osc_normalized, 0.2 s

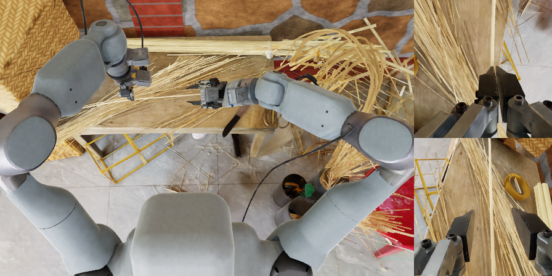R 510 18 597, 26 79 -55, 84 9 54, 39. L 504 200 588, 0 0 -100, -99 -11 0, 3. Camera -8 -36 1572, 35 0 -93, -2 -100 -1

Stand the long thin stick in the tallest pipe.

[0.019, 0.049, -0.036, 0.000, 0.000, 0.000, 0.22, 0.000, 0.000, 0.000, 0.000, 0.000, 0.000, 1.00]
